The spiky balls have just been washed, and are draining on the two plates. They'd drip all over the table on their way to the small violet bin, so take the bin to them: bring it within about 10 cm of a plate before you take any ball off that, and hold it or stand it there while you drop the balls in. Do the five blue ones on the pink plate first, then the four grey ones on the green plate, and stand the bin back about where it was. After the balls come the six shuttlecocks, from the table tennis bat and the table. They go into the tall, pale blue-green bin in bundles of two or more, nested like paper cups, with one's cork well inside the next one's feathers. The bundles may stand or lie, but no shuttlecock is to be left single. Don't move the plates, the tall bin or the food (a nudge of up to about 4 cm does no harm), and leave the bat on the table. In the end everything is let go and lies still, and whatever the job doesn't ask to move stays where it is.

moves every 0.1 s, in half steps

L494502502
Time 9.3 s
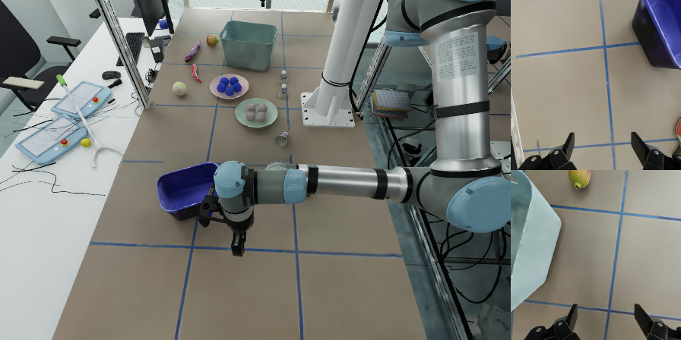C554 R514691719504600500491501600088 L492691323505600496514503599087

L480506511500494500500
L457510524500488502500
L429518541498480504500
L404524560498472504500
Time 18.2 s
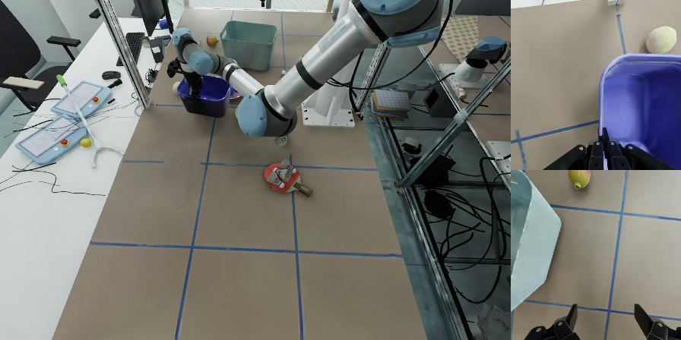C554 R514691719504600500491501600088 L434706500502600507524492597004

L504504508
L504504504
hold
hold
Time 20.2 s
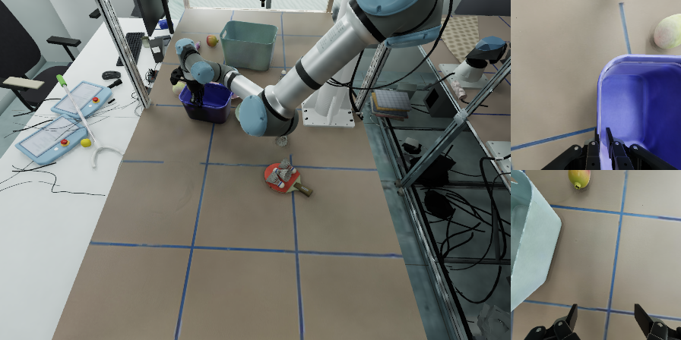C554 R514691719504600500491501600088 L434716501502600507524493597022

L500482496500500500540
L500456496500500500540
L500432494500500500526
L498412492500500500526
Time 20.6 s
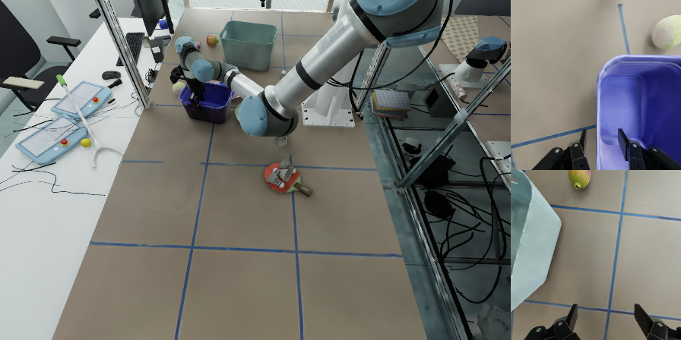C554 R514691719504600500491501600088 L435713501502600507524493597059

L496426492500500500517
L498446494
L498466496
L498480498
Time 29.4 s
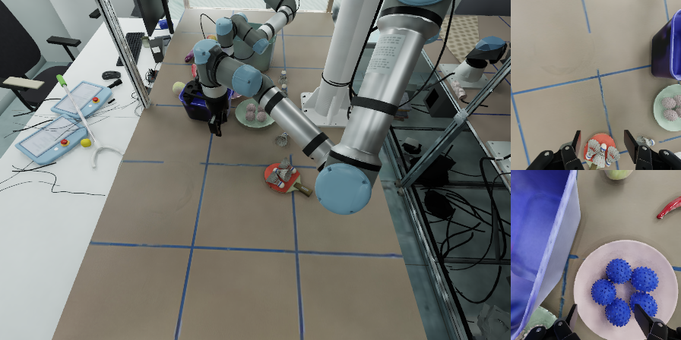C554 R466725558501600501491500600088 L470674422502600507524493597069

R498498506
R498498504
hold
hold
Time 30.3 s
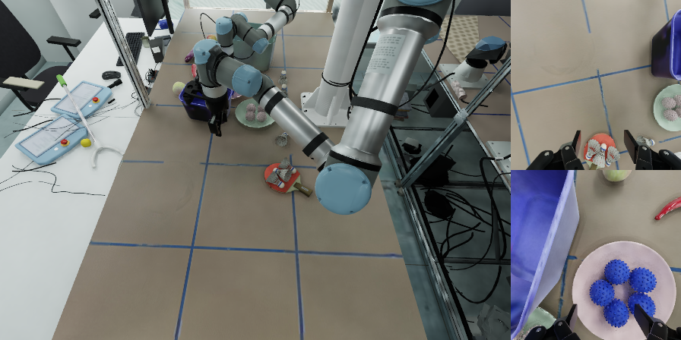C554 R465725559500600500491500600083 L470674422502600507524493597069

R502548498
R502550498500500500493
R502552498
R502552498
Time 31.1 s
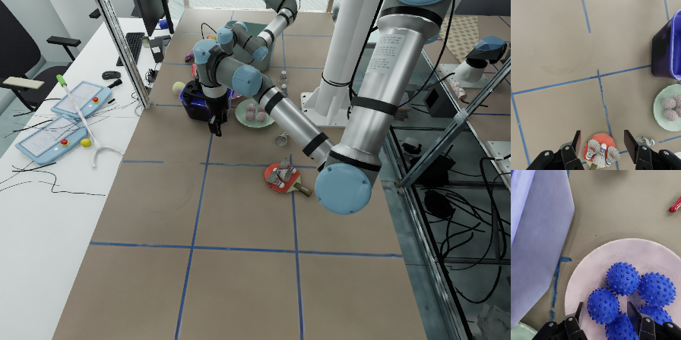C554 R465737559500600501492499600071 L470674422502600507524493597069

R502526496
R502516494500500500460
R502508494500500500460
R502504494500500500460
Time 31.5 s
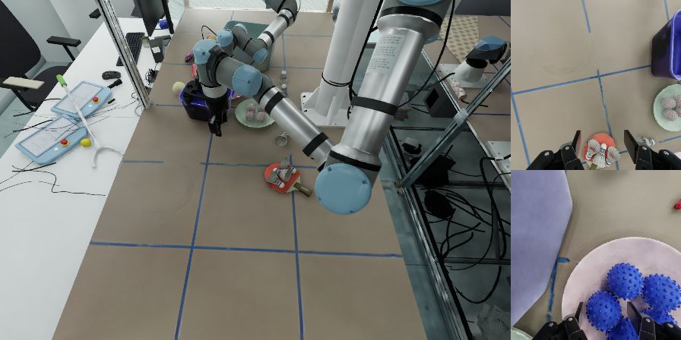C554 R465739559500600501492499600066 L470674422502600507524493597069

R502502494
R502502496500500500460
R502502498500500498460
R502472498500500500460
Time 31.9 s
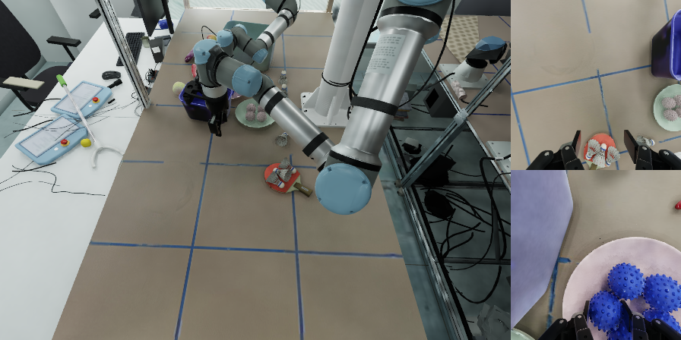C554 R465739559500600501492499600053 L470674422502600507524493597069

R502442498500498500460
R502400498
R500366500
R492346494
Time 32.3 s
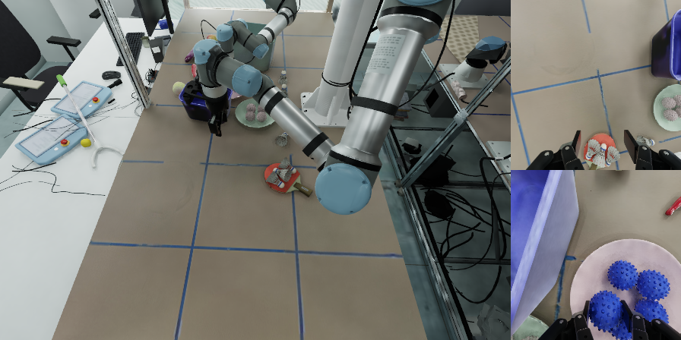C554 R465730558500600501491499600053 L470674422502600507524493597069

R487338486
R470344459
R454352438
R441366416
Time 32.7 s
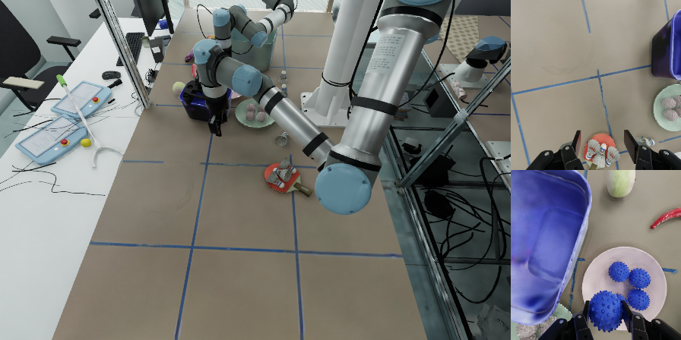C554 R462712554500600501491499600053 L470674422502600507524493597069

R430376403
R430394403
R432404406
R449430432
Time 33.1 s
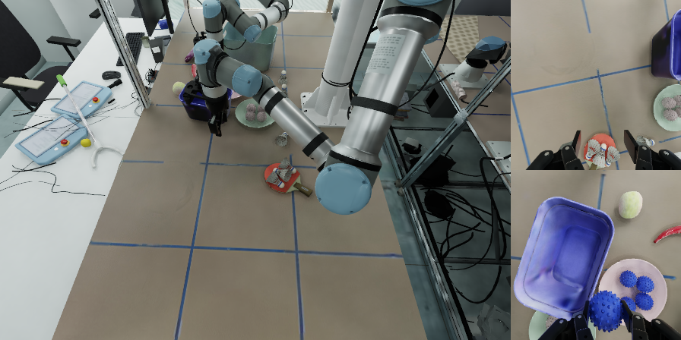C554 R454699542500600501491499600053 L470674422502600507524493597069

R466454457
R479472479
R488484492
R494490498
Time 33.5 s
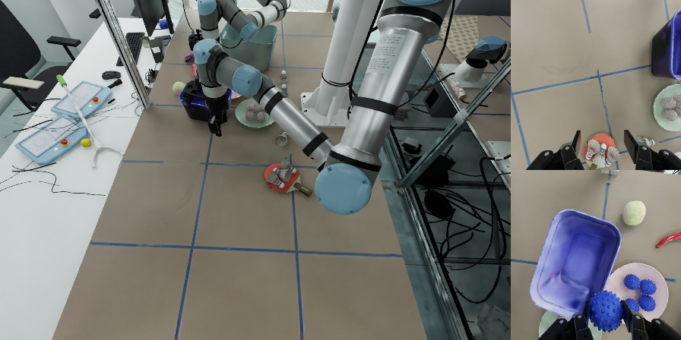C554 R451695538500600501491499600053 L470674422502600507524493597069

R496494500
R496496502
hold
hold
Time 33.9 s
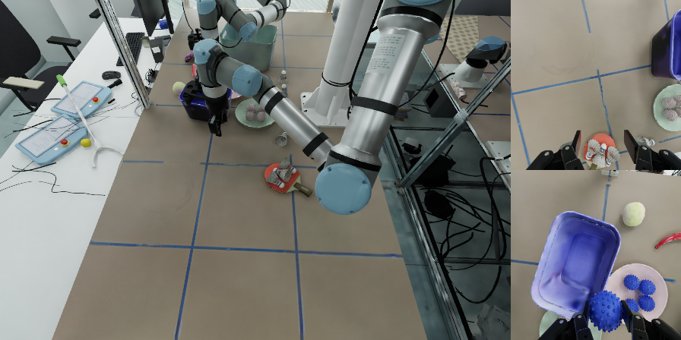C554 R451694538500600501491499600053 L470674422502600507524493597069

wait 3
R498510494
R485528481
R471558461
R456588438
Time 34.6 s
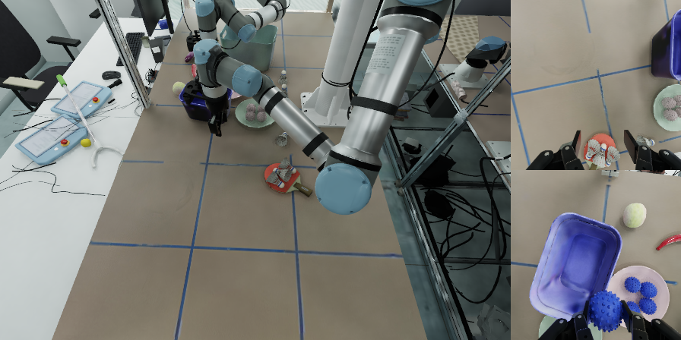C554 R449697536500600501491499600053 L470674422502600507524493597069

R449618422
R447636416
R453644418
R461640427
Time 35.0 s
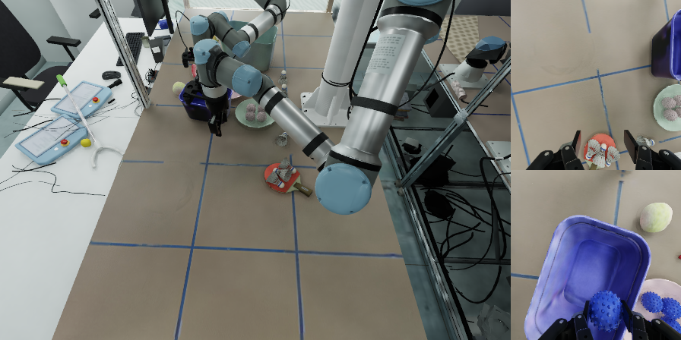C554 R442712527500600501491499600053 L470674422502600507524493597069

R474624439
R484596455
R493564470
R499538482
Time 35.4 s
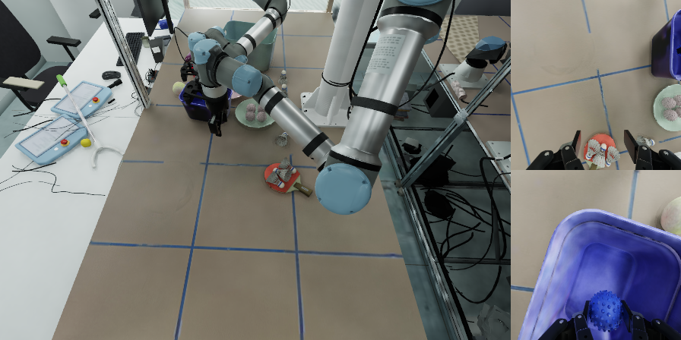C554 R439724522500600501491499600053 L470674422502600507524493597069

R502520488
R504510492
R504504494
R504502494
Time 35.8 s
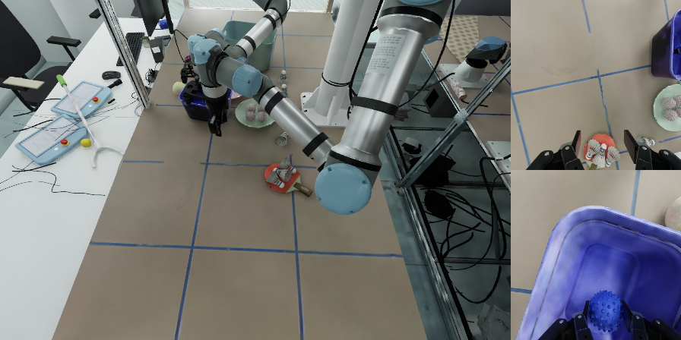C554 R439726521500600501491499600053 L470674422502600507524493597069

R504502494
R504502496
hold
hold
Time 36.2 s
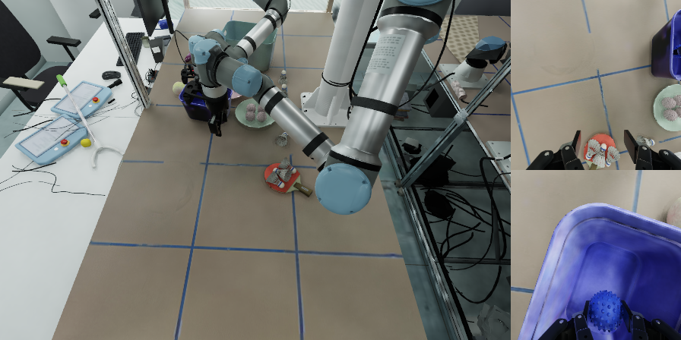C554 R439726521500600501491499600053 L470674422502600507524493597069

hold
hold
hold
R498498502500500500518
R498498502500500500518
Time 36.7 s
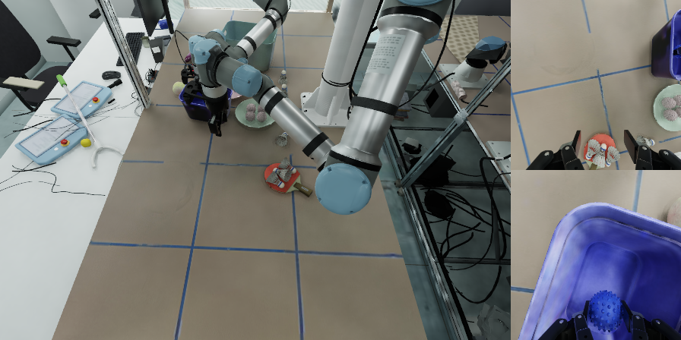C554 R439726520500600501491499600053 L470674422502600507524493597069

R498496502500502498518
R498496502500502498518
R498470502500502500517
R496442502
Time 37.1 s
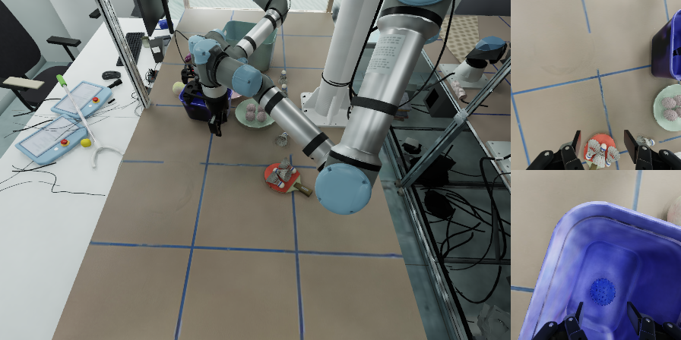C554 R440725520500600501491499600071 L470674422502600507524493597069

R501408516500498500500
R507388532500494500500
R516384563500488500500
R523386587500484500500
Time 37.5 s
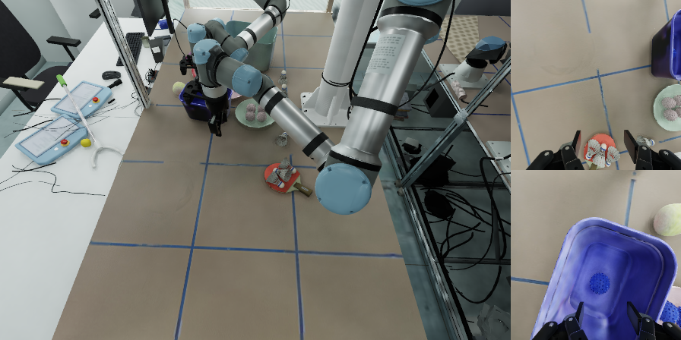C554 R441713523500600500489500599070 L470674422502600507524493597069

R530392607500482500500
R535396621500480500500
R532408617500480500500
R532416611500480500500
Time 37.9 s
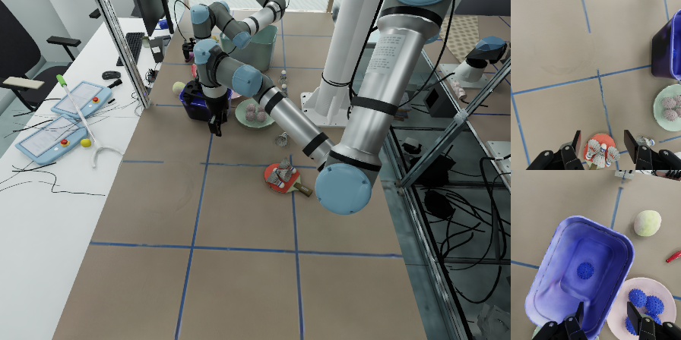C554 R444700536500600500481500598070 L470674422502600507524493597069

R523440581500486500500
R514462556500490500500
R507478532
R503490518
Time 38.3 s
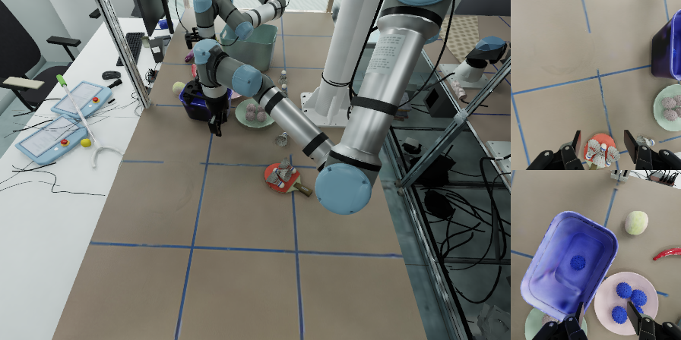C554 R447695543500600500476500597070 L470674422502600507524493597069

R500496510
R498498508
R498500506
R498500504
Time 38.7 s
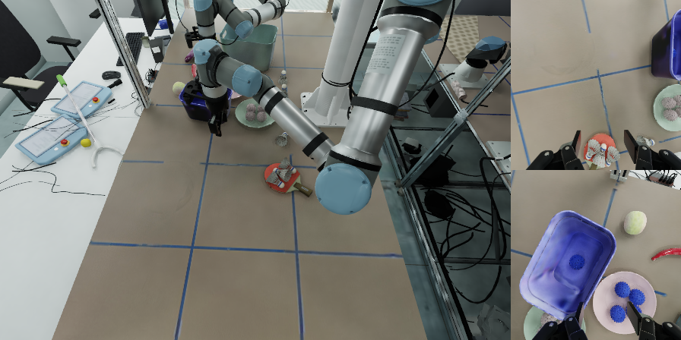C554 R447694544500600500475500597070 L470674422502600507524493597069

hold
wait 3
R500516506500494500500
R505556528500480500500
R514610560500458500500
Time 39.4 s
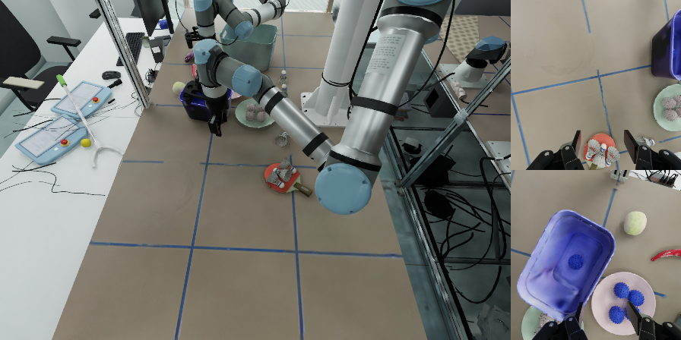C554 R447696546500600500473500596070 L470674422502600507524493597069

R526662593500438500500
R538692615500424500500
R545692622500422500500
R542660606500434500500
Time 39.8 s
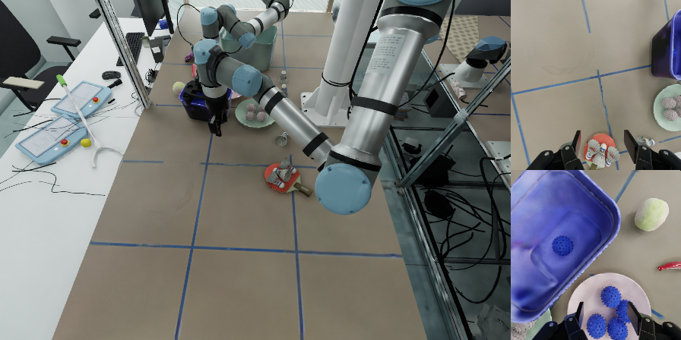C554 R450716558500600500447500585070 L470674422502600507524493597069

R533612575500454500500
R522568545500472500500
R513538524500486500500
R508520510500494500500
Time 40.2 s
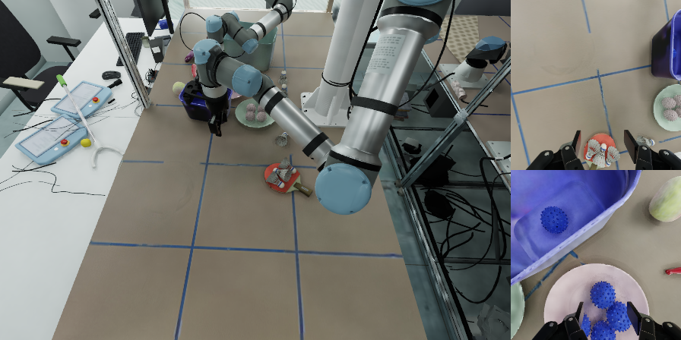C554 R453726565500600500435500576070 L470674422502600507524493597069

R506510504
R504506500
hold
hold
